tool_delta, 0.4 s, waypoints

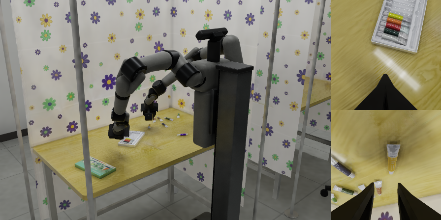R -91 760 1938, 3 93 37, -100 3 2, 30. L -229 739 1605, 0 77 64, 100 0 0, 0. Camera 823, 0 34 94, 100 0 0

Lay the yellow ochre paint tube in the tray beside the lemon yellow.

R503505506497502500499 L500500500500500500500
